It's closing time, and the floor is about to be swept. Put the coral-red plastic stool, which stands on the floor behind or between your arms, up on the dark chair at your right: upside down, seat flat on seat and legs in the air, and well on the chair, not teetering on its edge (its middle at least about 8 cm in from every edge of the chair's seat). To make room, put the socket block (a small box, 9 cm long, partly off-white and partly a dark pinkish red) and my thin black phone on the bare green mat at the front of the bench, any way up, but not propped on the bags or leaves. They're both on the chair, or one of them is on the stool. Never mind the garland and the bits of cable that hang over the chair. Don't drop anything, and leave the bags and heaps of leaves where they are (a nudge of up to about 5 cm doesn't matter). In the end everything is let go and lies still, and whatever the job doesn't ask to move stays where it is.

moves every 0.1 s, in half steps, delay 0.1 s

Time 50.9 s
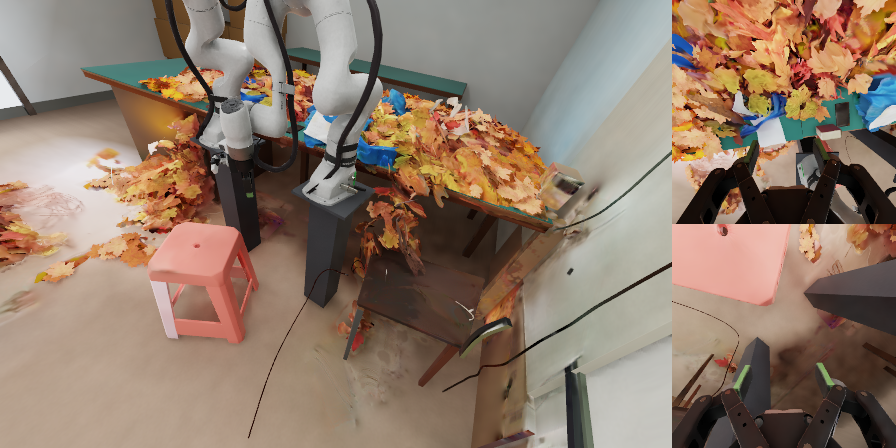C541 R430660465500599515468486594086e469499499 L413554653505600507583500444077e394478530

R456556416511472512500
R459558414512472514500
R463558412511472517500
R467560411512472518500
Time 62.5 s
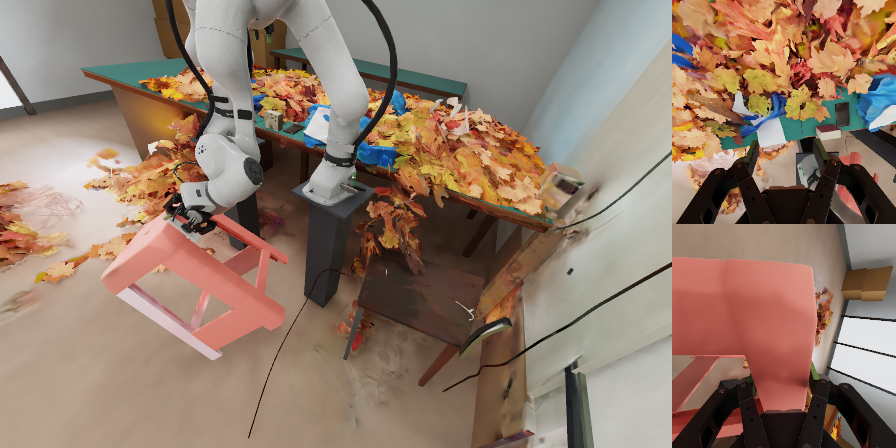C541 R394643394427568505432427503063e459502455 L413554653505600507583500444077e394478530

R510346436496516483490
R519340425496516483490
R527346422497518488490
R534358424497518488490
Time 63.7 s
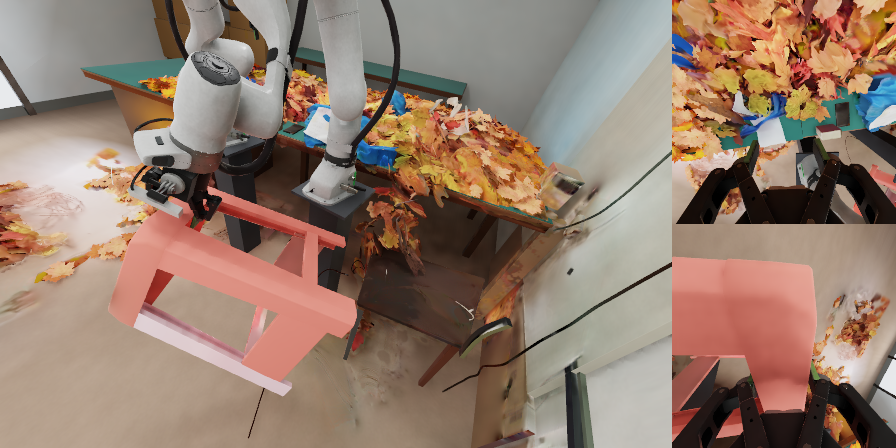C541 R424605359462592500408462508063e483484454 L413554653505600507583500444077e394478530

R563440482505518475490
R569444485504516473490
R575448486504516471490
R579456493505514468490
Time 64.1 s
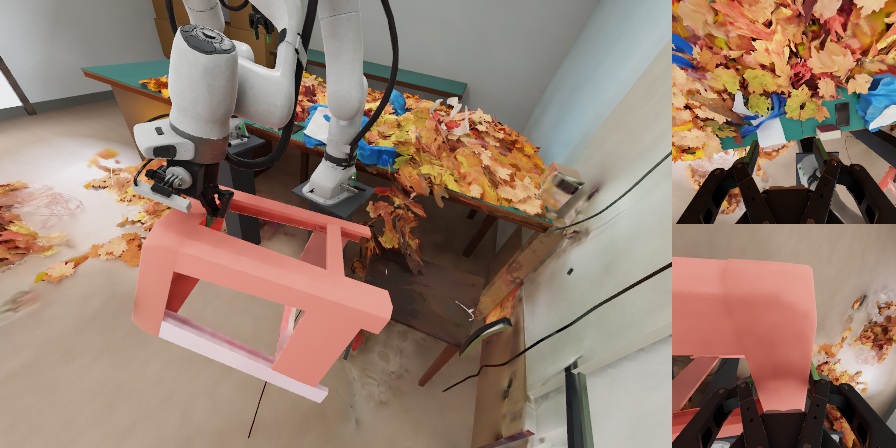C541 R438600354476597498403476509063e486482455 L413554653505600507583500444077e394478530

R584462496504514466490
R588466499504512463490
R593476503503512462490
R601484507504510459490e482504524
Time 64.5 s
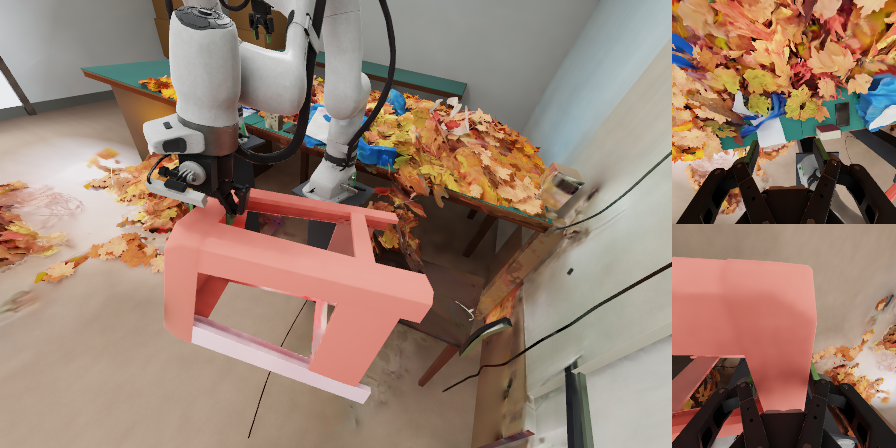C541 R449598353488599498401488508063e487481457 L413554653505600507583500444077e394478530

R604488508503510455490e473508528
R607490512503508455490
R610492513503506455490
R611492515502506453490
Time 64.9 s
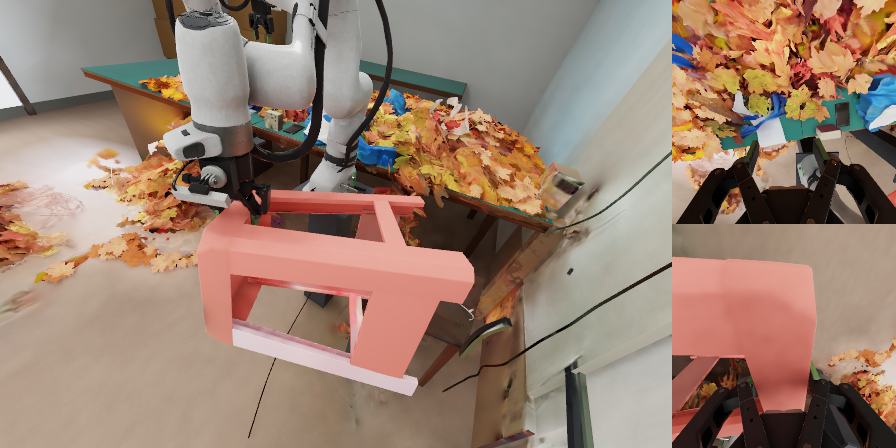C541 R463601354503600497400504507063e485482460 L413554653505600507583500444077e394478530

R614492515503506450490
R615490514503506450490
R616488511502504448490
R619488512502504448490
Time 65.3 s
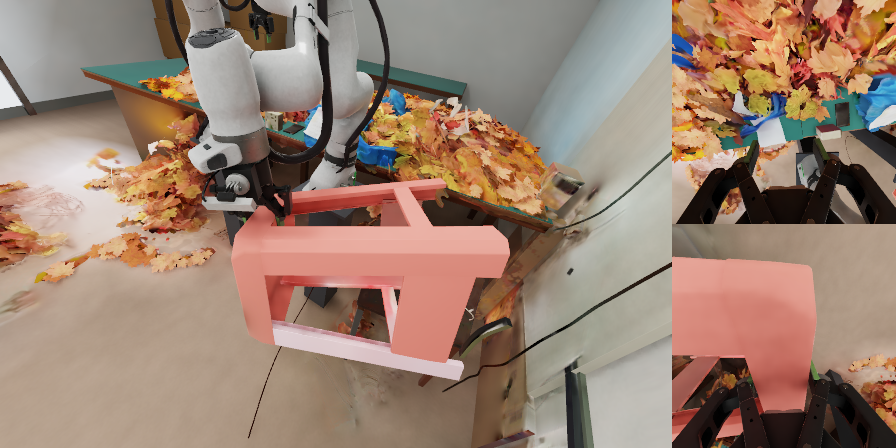C541 R476605356519598496402520505063e479485463 L413554653505600507583500444077e394478530

R620486511503504447490
R621486508503504447490
R624484506502504446490
R628484504502502446490
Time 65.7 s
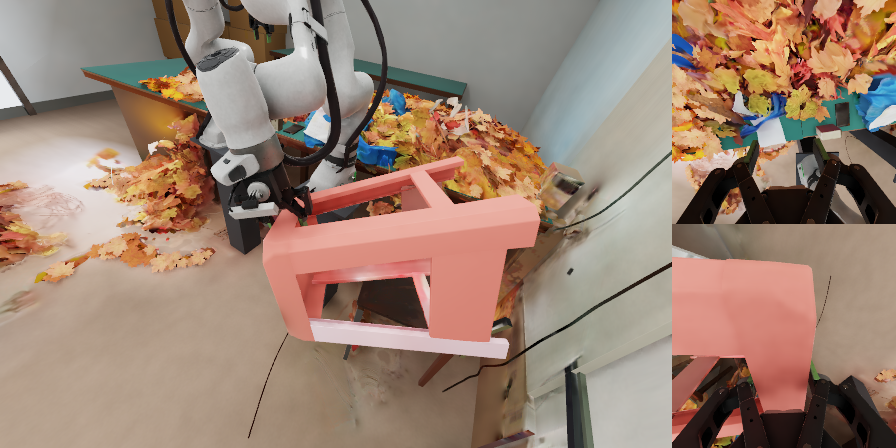C541 R492608360538593496407538502063e471489466 L413554653505600507583500444077e394478530

R628486504502502446490e432554507
R628488504504502445490e431558501
R626490505505500446490
R626490505507500445490
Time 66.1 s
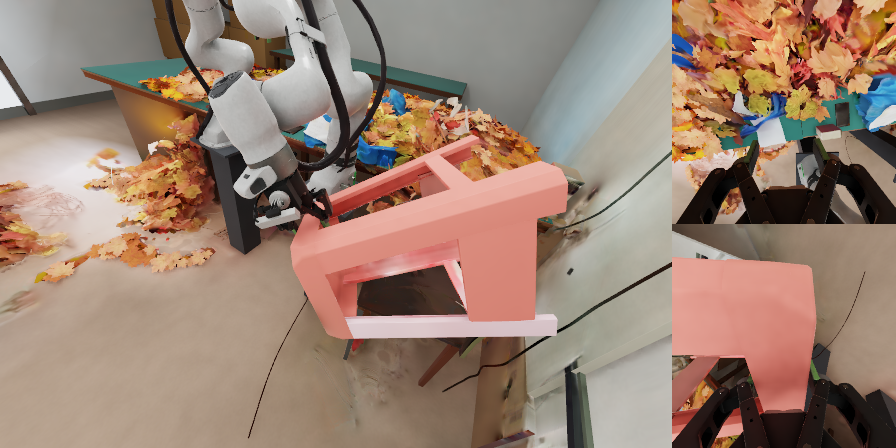C541 R504611361551586496414551500063e465494466 L413554653505600507583500444077e394478530

R627494506508500447490
R625496507509498446490
R626498509509498446490
R623500511509496446490
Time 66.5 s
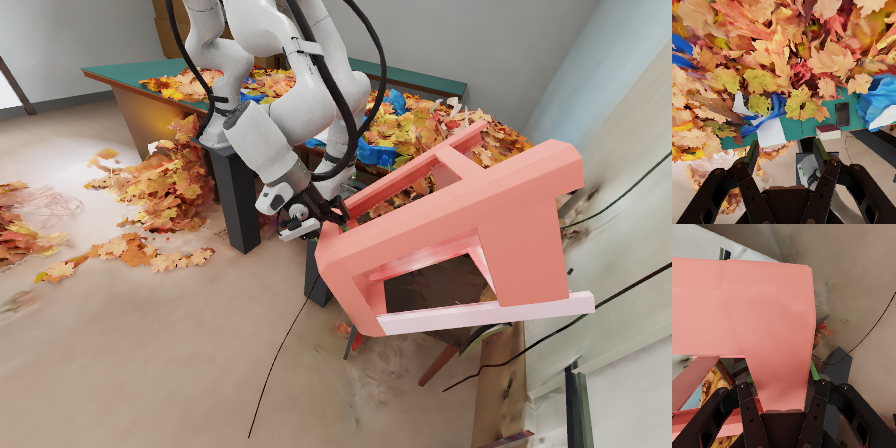C541 R518616364564577497423563497063e458501463 L413554653505600507583500444077e394478530

R623504511509496446490
R622506512510496447490
R618510515513496448490
R617514516514494449490
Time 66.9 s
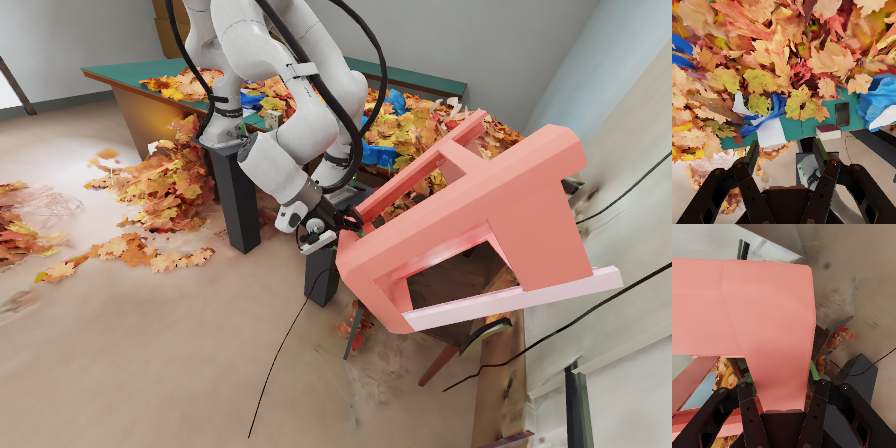C541 R531623366574567499433574494063e451511458 L413554653505600507583500444077e394478530

R615516517514492449490
R612522519514492452490
R608524517515490454490
R602528516516490456490
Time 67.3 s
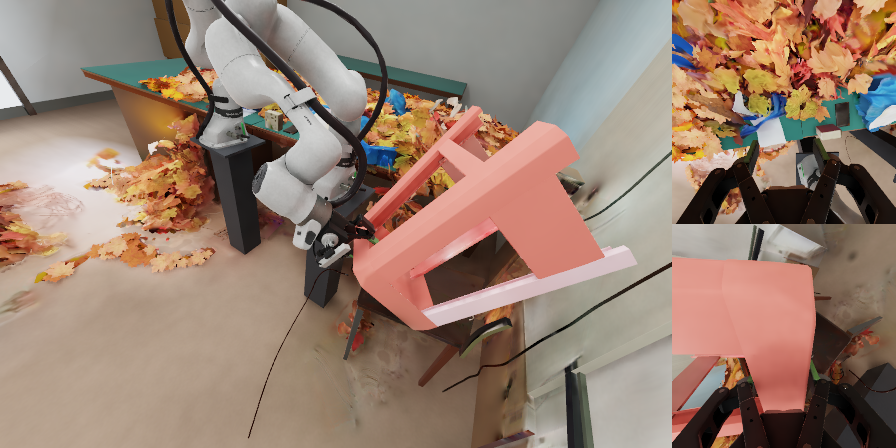C541 R542632370582557502444582492063e445524451 L413554653505600507583500444077e394478530

R598532516517490457490
R594538519517488460490
R591540521518488462490
R588544523517486464490
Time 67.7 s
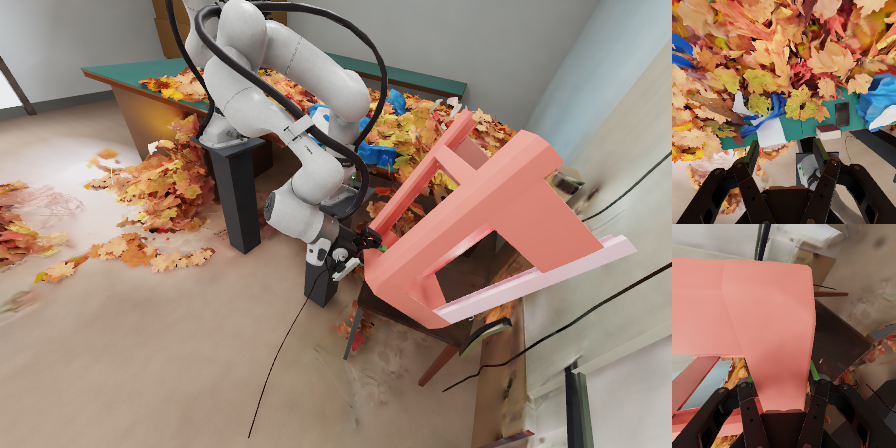C541 R551642373588548506453588491063e443537444 L413554653505600507583500444077e394478530

R585546527517484464490
R584548528517484467490
R583548531517484467490
R583548534519482468490
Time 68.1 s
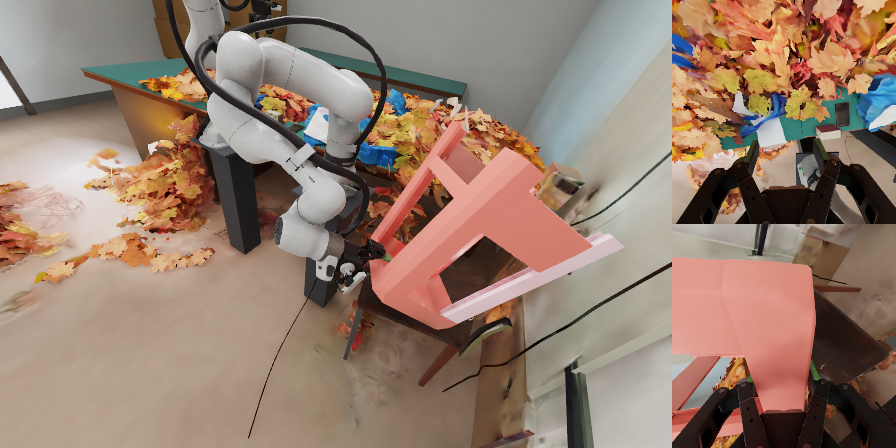C541 R558655376590542510459591489063e443550437 L413554653505600507583500444077e394478530

R578542534519482468490e523600451
R567520532519484471490e523574458
R562508531520484472490
R558496529520486472490
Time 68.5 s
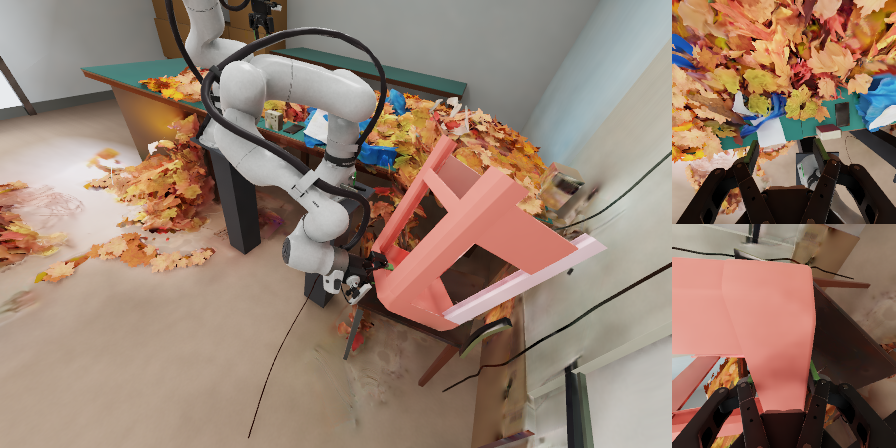C541 R564668378591538515463592487063e446562430 L413554653505600507583500444077e394478530

R554488531522486471490
R554482531523488473490
R552478530523488473490e520530472
R550472531523488473490e520524472
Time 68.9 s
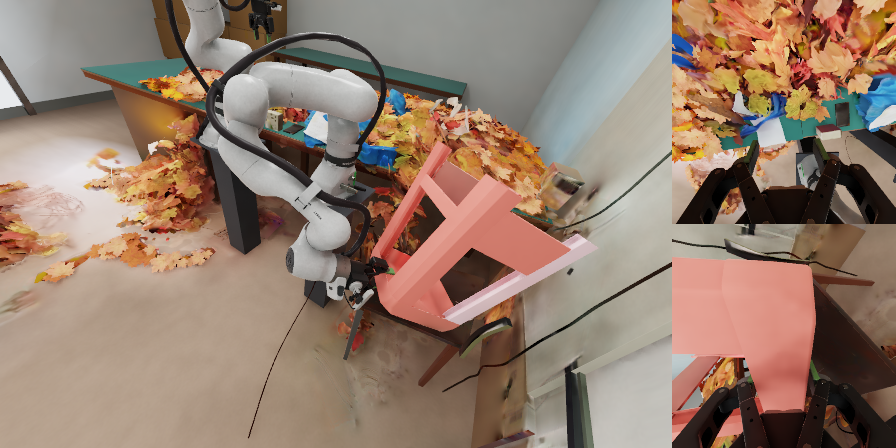C541 R566672379592537517465593486063e448565427 L413554653505600507583500444077e394478530

R547470531523488473490
R547466531522488476490
R547466531524490474490
R547464531523490473490
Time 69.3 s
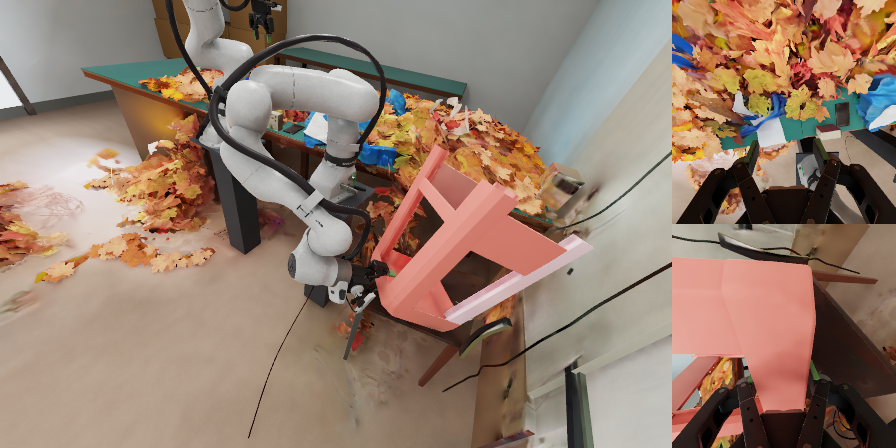C541 R567675379591536519466593486063e450567425 L413554653505600507583500444077e394478530

R544458530523490473490e513516484
R542452527524492474490e510512486
R539448527522492476490
R538446528522492476490
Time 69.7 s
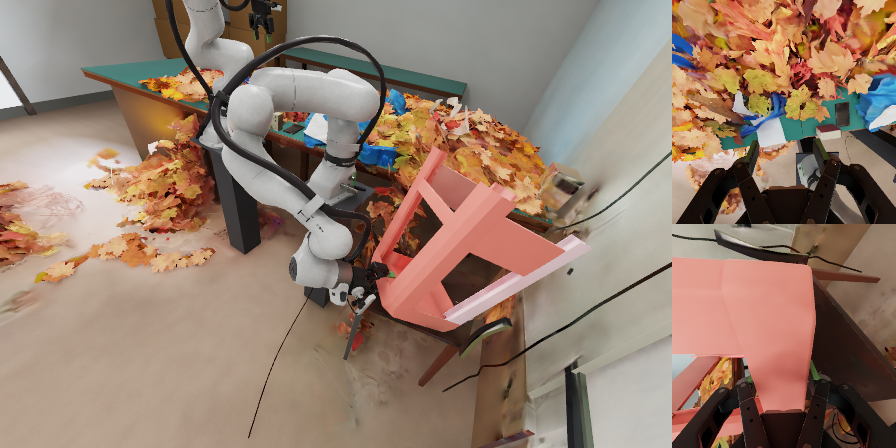C541 R568677380592535519467593486063e451568424 L413554653505600507583500444077e394478530

R538444528522492476490
R538444528522492476490
R535448527519492478490
R531454525517490482490
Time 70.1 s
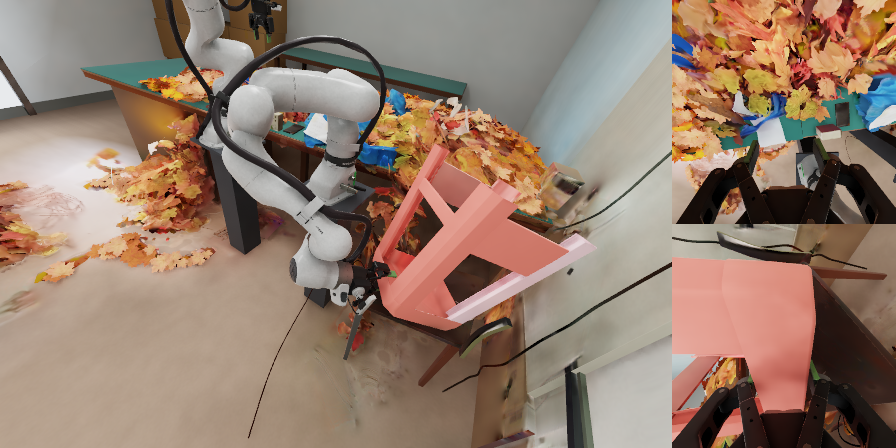C541 R570675380593530520471595490063e451569423 L413554653505600507583500444077e394478530

R524464525512490485490
R517474525509492489490
R509484521507494493490
R503490515505496497490
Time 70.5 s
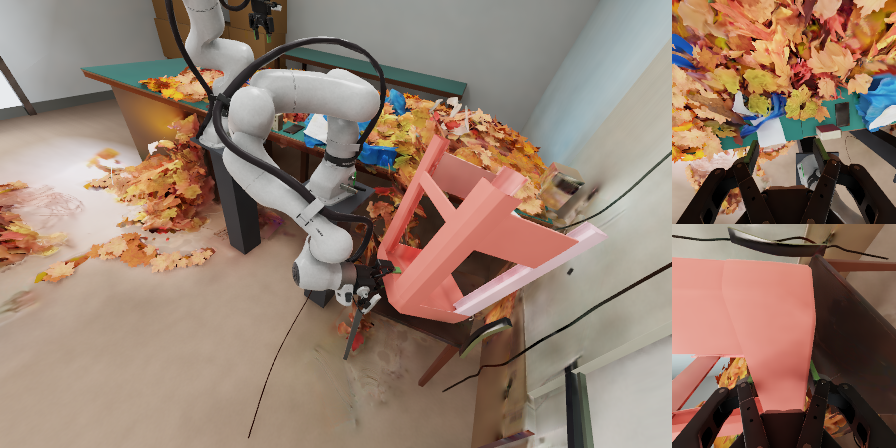C541 R573671382594524524477597493063e451569423 L413554653505600507583500444077e394478530

R500496507
R498498504
hold
hold
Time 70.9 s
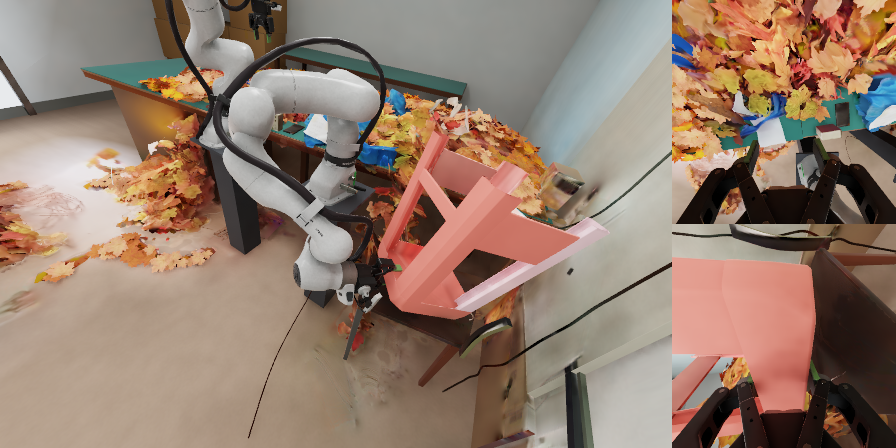C541 R573670383594523525478597495063e452571422 L413554653505600507583500444077e394478530

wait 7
R509526513501496497490
R518552524501492494490
R526568531502490492490
R530578530501490490490
R532578529498492489490
R521578524497494492490e537564483
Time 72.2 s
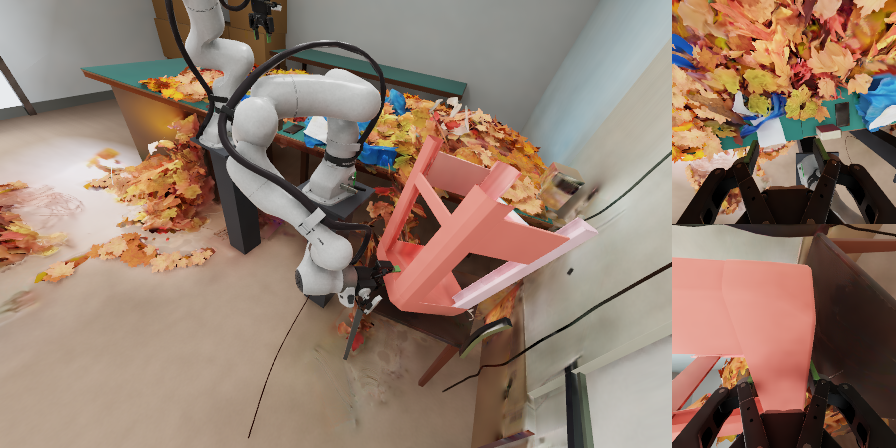C541 R576678388594519529481598497063e454576421 L413554653505600507583500444077e394478530

R509580521496496493490e533556485
R499574517495496496490
R496568515
R499556510
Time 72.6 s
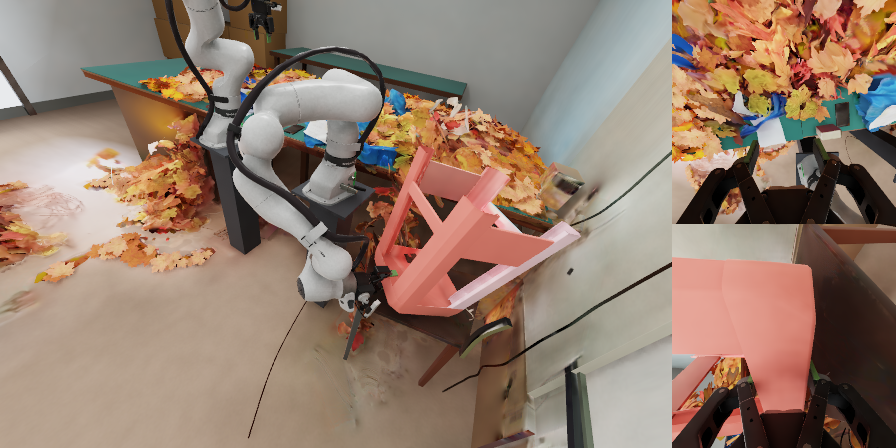C541 R575688390593519531482598495063e458582419 L413554653505600507583500444077e394478530

R504548507
R509534506
R509528506
R507526507497498499523
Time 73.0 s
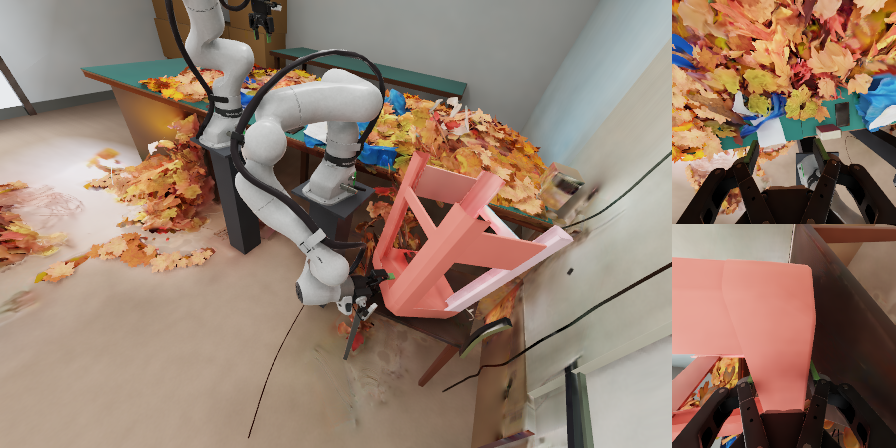C541 R575691390594517531484599496063e459585420 L413554653505600507583500444077e394478530

R507524507496498501523
R506522508496498501523
R503526505497500502516
R502528503497500502507
